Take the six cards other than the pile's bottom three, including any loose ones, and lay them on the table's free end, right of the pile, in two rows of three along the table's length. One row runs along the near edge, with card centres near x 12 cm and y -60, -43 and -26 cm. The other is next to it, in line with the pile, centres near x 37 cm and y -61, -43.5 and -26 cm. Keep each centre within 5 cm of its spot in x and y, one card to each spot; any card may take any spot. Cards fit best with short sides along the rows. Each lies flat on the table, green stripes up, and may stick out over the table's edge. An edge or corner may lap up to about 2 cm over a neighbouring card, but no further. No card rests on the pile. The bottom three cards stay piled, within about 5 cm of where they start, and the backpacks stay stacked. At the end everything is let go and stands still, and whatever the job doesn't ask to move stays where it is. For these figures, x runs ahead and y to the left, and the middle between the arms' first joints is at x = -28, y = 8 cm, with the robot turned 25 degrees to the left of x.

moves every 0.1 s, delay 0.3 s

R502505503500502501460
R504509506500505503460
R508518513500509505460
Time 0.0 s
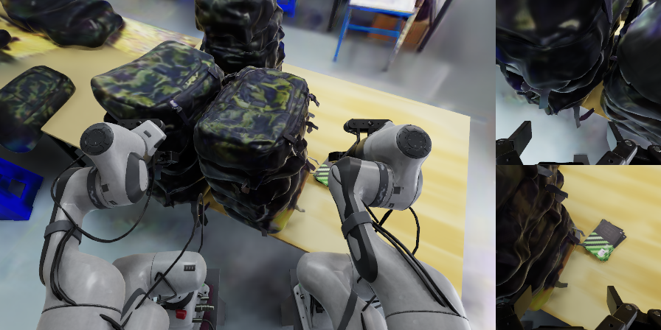C558 R580688367500589546600502497088e561638219 L429689369504590543600497499088e440638221

R512525519500513507460
R515533525500516510460
R518538529499519511460
R516531524499515509460
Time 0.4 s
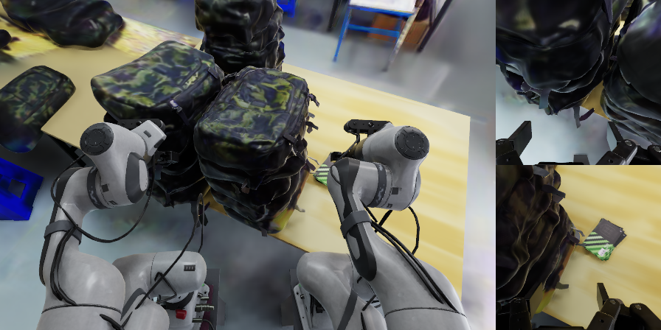C558 R581691369500589546600504492063e561637220 L429689369504590543600497499088e440638221

R517532526498516510460
R517533527499518511469
R515529524499516509478
R517533526499516509488
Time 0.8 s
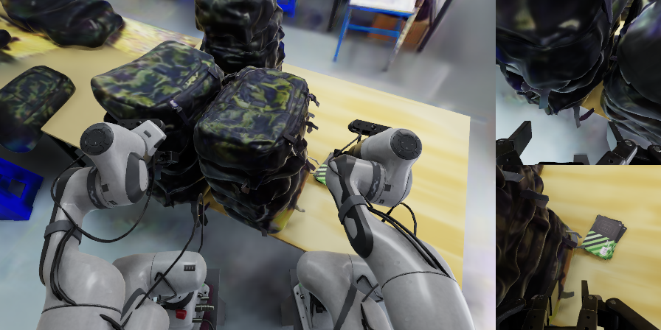C558 R584701375499589546596514475022e560628230 L429689369504590543600497499088e440638221

R518535528499518510500
R516530525499516509500
R518532526499517510500
R519533529499518510500
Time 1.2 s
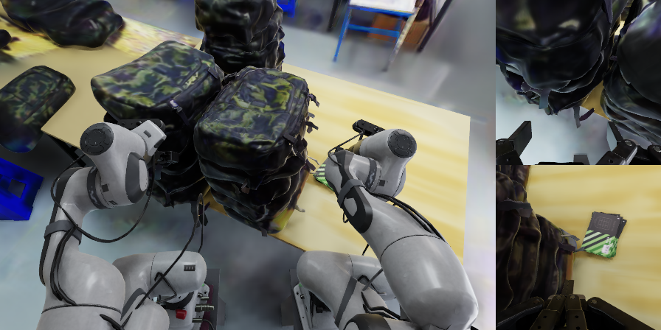C558 R587709381499589545590521461000e561622239 L429689369504590543600497499088e440638221

R517528528499515509500
R516531530499516509500
R516533533499517510500
R514529530499515509500
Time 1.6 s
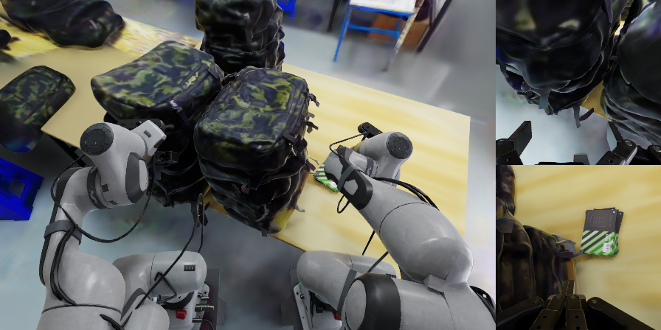C558 R591718386498589545580529447000e564616252 L429689369504590543600497499088e440638221

R516532531499516509500
R518535533499518510500
R516530530499516508500
R518533531499516507500
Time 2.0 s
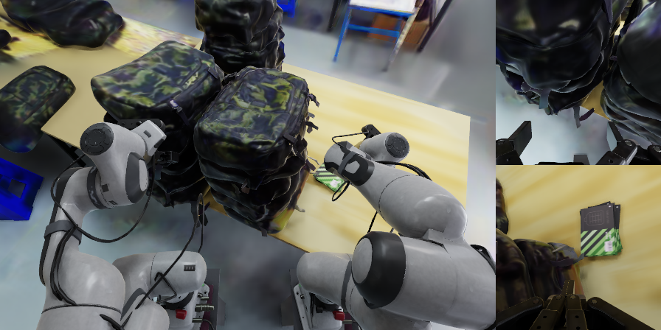C558 R594727393496589545567536435000e568612267 L429689369504590543600497499088e440638221

R520535533499516507500
R519531529500514506500
R521534531499515506500
R523536533499516506500
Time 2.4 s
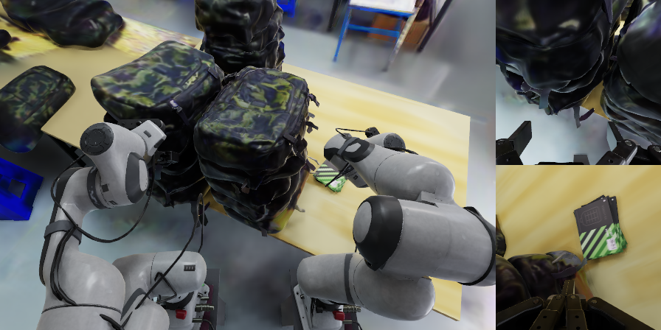C558 R597735399494589545550542424000e571611282 L429689369504590543600497499088e440638221

R521531530499513505500
R521534531499514506500
R520536533499515508500
R516531530500513507500
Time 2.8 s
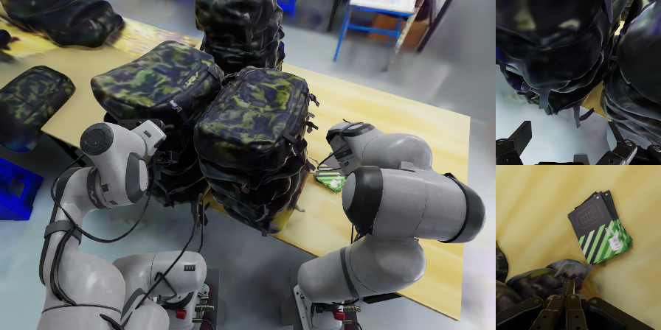C558 R600744406494589546533545417000e569613298 L429689369504590543600497499088e440638221

R517534532500514508500
R518537533500515509500
R516532530500513508500
R517535531500514509500
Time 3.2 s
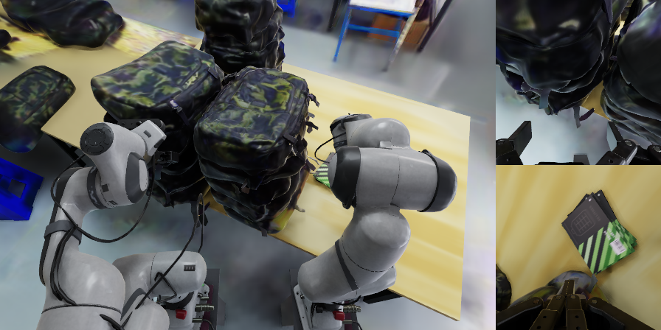C558 R605754413495589545514546412000e567618314 L429689369504590543600497499088e440638221

R517538533500517510500
R514533530501515509500
R515536532501516510500
R516538533501518511500
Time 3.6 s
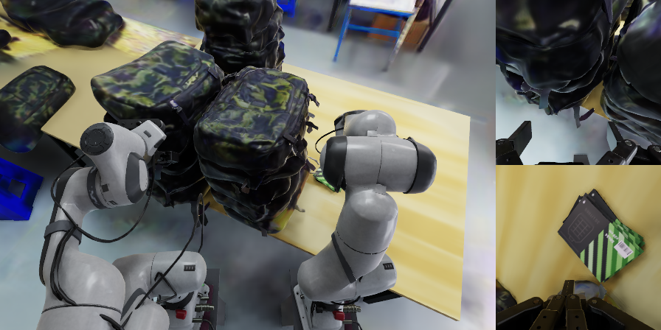C558 R609763419494589545497545411000e566625325 L429689369504590543600497499088e440638221

R515533530501516509500
R516535532501517510500
R516537534501518511500
R514532531501515510500
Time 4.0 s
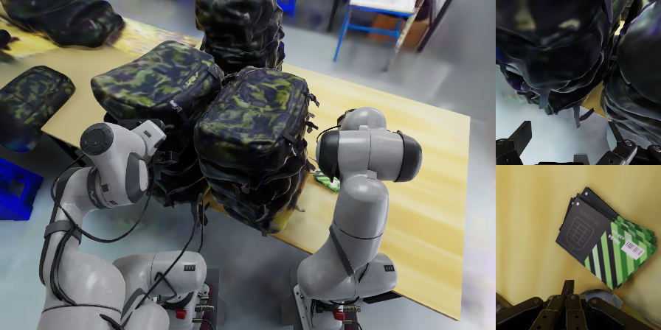C558 R612771425494589546482544412000e567632334 L429689369504590543600497499088e440638221

R515535532501516510500
R516538533501518511500
R513532530501516509500
R513535529502516509500
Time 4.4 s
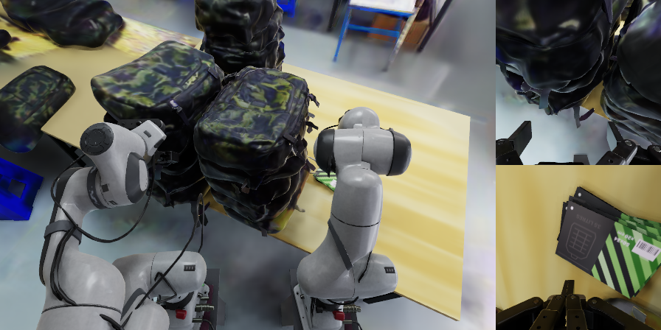C558 R616781432493589546462540417000e569641343 L429689369504590543600497499088e440638221

R513536529502516510500
R511537525502513508500
R510537522502510507500
R507537518502506505500
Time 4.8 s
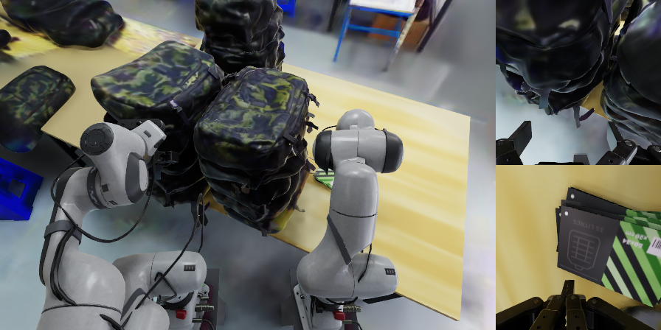C558 R618789437494588546448537423000e571649349 L429689369504590543600497499088e440638221

R505534515502504503500
R504527513502503502500
R503522512502502502500
R503519511503501501500
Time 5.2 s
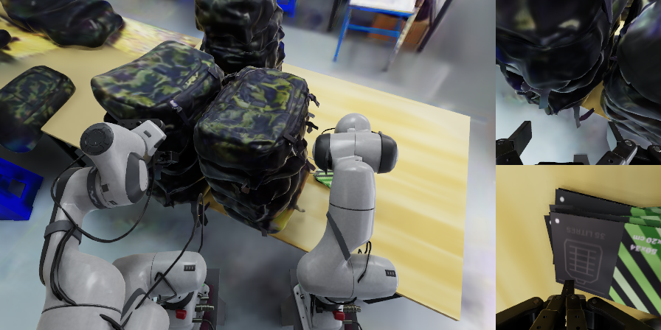C558 R620800441493588546440533427000e573659354 L429689369504590543600497499088e440638221

R503515511503501501500
R503512509
R503510509
R503509508
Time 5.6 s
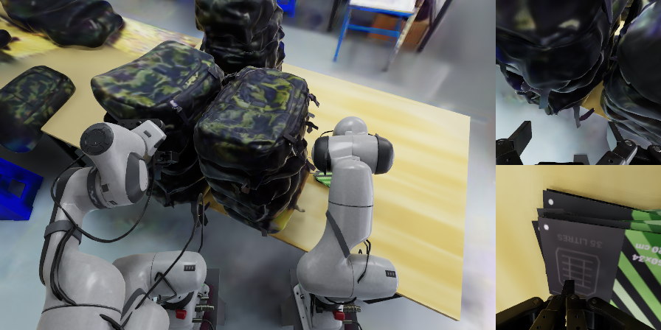C558 R620806441493588546439533428000e574663356 L429689369504590543600497499088e440638221

R503509508
R503509508
R503509507
R503509507
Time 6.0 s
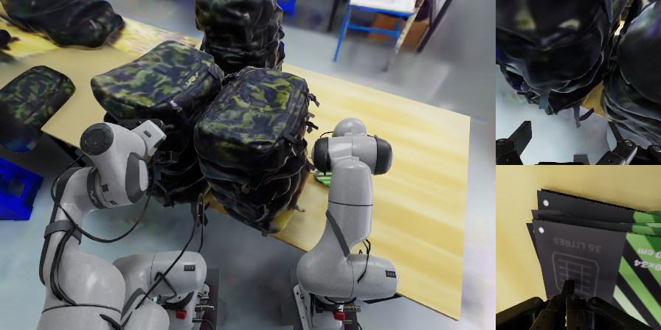C558 R620808442493588547438533429000e575666356 L429689369504590543600497499088e440638221

R502511507
R502511506
R502510506
R502510505
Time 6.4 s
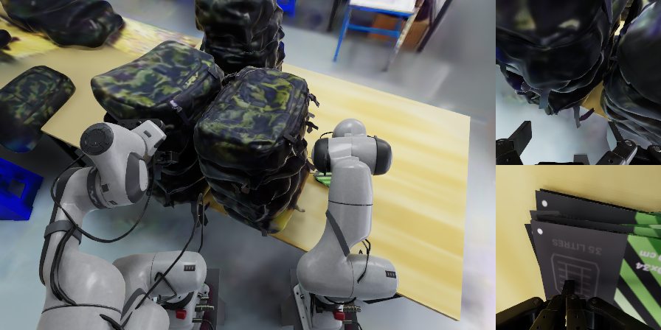C558 R621809442493588547438533429000e575667357 L429689369504590543600497499088e440638221

R502510505
R502510505
R502510505
R502510504
R501510504
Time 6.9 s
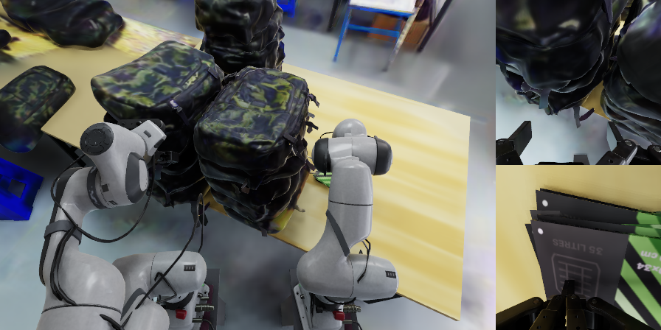C558 R621809442493588547438533429000e575667357 L429689369504590543600497499088e440638221

R501510503
R501510503
R501510503
R501510503
R501510503
R501510502
R501510502
R501510502
R499495513
R496480524
R502481534
R508484540
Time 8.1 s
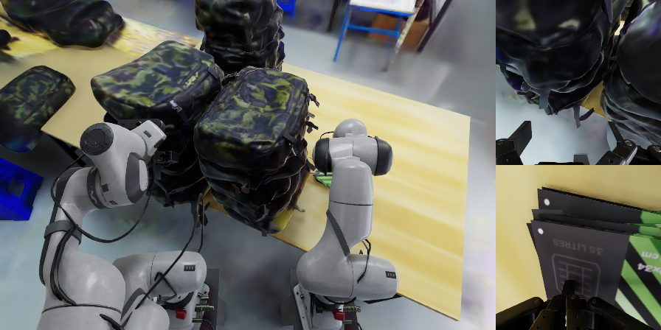C558 R621809443493587548438534429000e575667357 L429689369504590543600497499088e440638221

R515491541
R520498540
R520508537
R518515534
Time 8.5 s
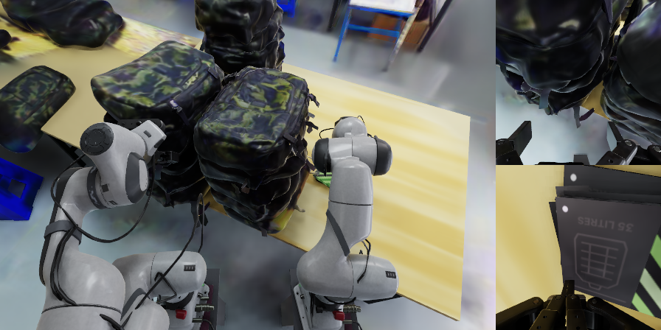C558 R621804452492587549438535429000e575668357 L429689369504590543600497499088e440638221

R514517527
R511516521
R507512514
R505508510
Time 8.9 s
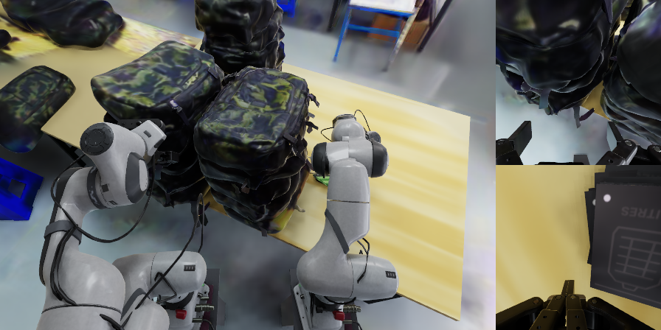C558 R625805462493587549438535430000e576676359 L429689369504590543600497499088e440638221

R503503505
R502500502
R499498497
R497498493
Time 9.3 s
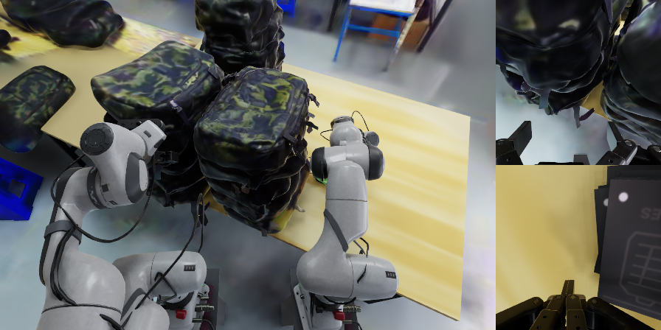C558 R626809465494587549438535430000e577682360 L429689369504590543600497499088e440638221

R495498489
R493497485
R491494484
R490490483
R490487482
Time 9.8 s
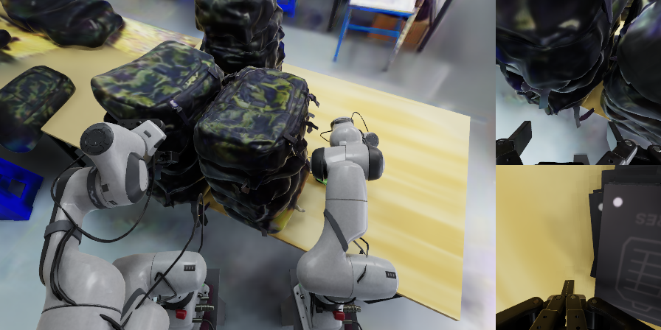C558 R626811463493587548438534429000e577682360 L429689369504590543600497499088e440638221

R490485482
R490485481
R489485480
R489487479
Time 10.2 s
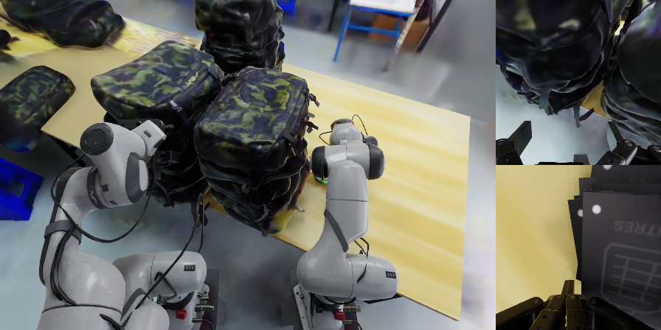C558 R624812459493588548438534429000e576680360 L429689369504590543600497499088e440638221

R489487479
R489488479
R489489478
R489489478
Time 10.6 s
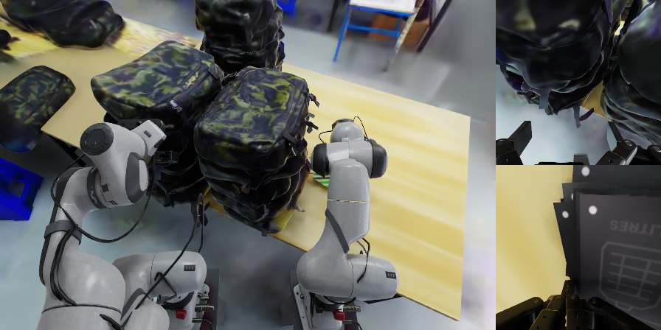C558 R622810455493587548438534429000e576675359 L429689369504590543600497499088e440638221

R489490478
R489490478
R490489478
R490489477
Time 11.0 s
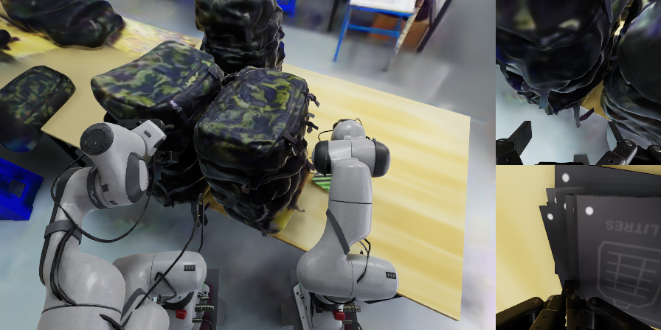C558 R620810451493587548438534429000e576672358 L429689369504590543600497499088e440638221

R490489477
R490489477
R490488478
R489488478
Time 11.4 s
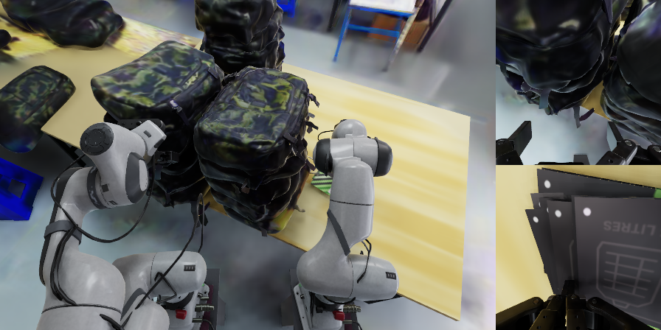C558 R618810446493587548438534429000e576668357 L429689369504590543600497499088e440638221

R490488478
R490488478
R490488478
R490488478
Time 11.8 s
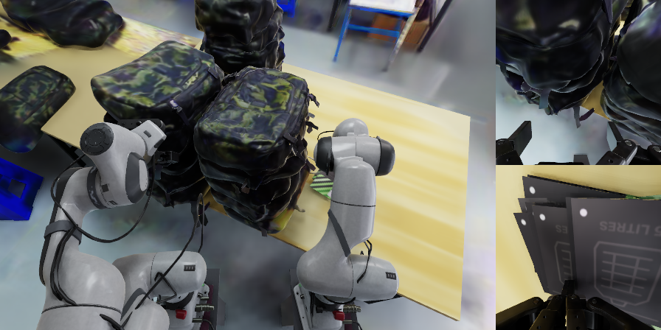C558 R616809441492587549438534429000e576665356 L429689369504590543600497499088e440638221

R490487478
R490487478
R490486478
R490486479
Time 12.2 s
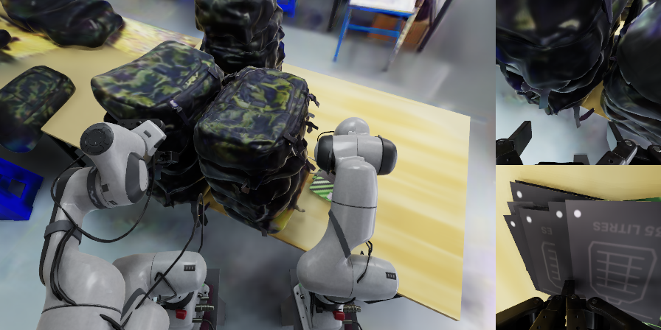C558 R614809437492587548438534429000e576662355 L429689369504590543600497499088e440638221

R490486479
R490486479
R489486479
R489486479
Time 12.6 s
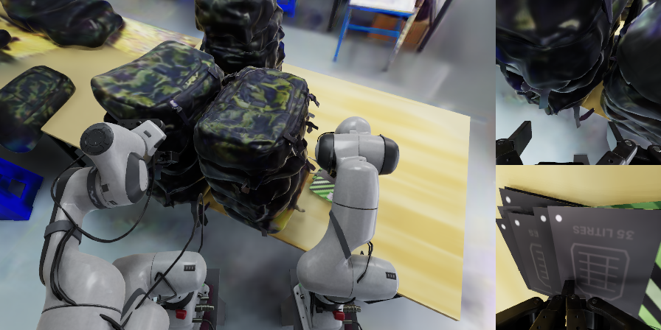C558 R612808431492587548438534429000e575659354 L429689369504590543600497499088e440638221

R488486480
R488486480
R488486480
R488480482
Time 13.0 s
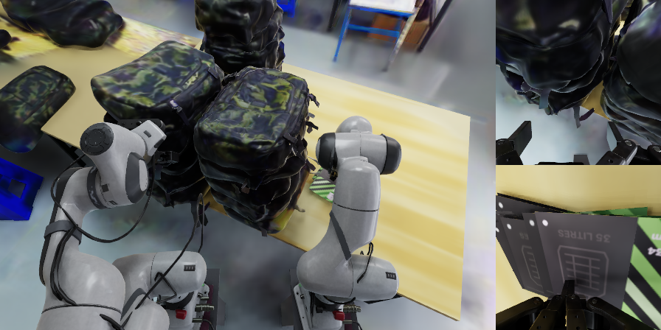C558 R611808427493587548438534429000e575657352 L429689369504590543600497499088e440638221

R489474483
R493461486
R496450486
R501438486
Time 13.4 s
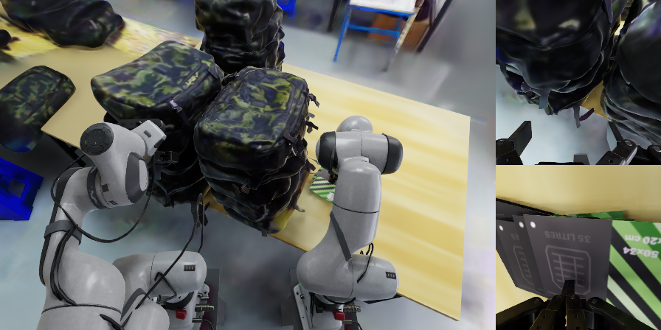C558 R608806422493588548438534429000e574652350 L429689369504590543600497499088e440638221

R505430485
R504444486
R501461486
R497479486
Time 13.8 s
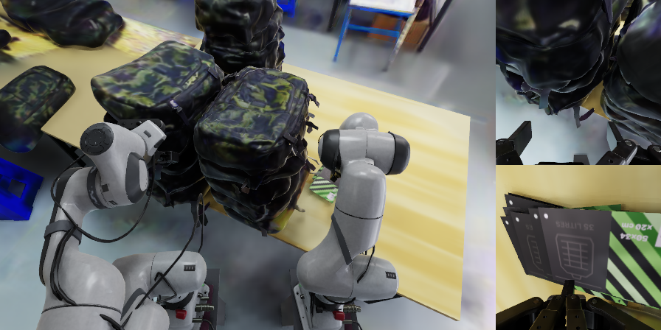C558 R608796422493587549439535429000e574646346 L429689369504590543600497499088e440638221

R496491486
R496496488
R497496491
R498494494
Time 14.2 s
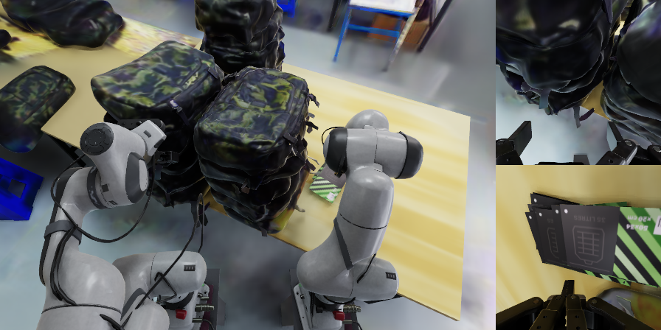C558 R610785421493586550439536430000e574638340 L429689369504590543600497499088e440638221

R499493497
R499494499
R500497499
hold
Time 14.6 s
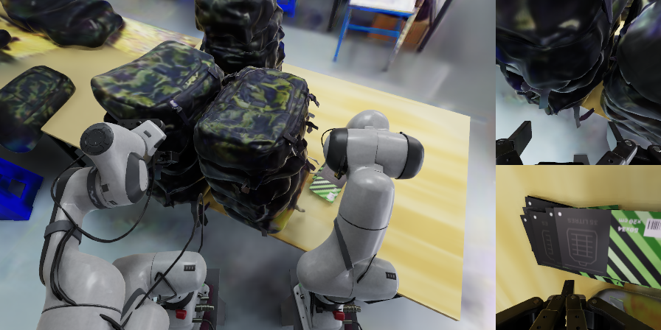C558 R609785418493587548438534429000e574637339 L429689369504590543600497499088e440638221

R501502500
R501503500
R501502501
R500502501
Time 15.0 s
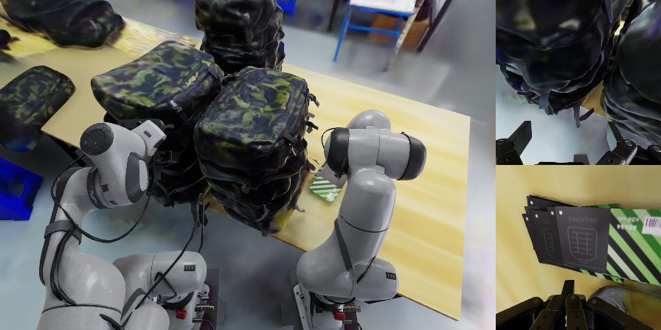C558 R609784418493587549438534429000e574635338 L429689369504590543600497499088e440638221

R500502501
R500502501
R501502501
R501502501
R500503497501498498539
R500505493502496497539
R498507485505494494537
R498508479508492492528
R497509472511489490520
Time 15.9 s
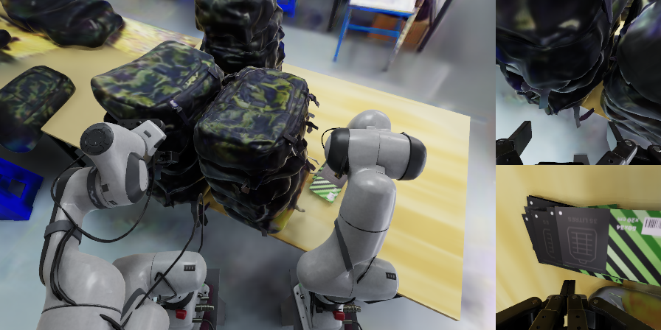C558 R609784418493587549439535429007e574635338 L429689369504590543600497499088e440638221

R496508468513486488511
R496507464515485486500
R495505463516484485500
R495504462516484484500
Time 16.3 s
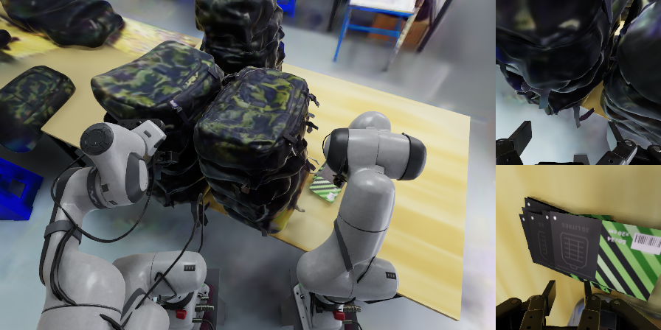C558 R608788411495584553448543426039e574635338 L429689369504590543600497499088e440638221

R495502462517484484500
R496502462517485483500
R497503462517485482500
R499505462516486482500
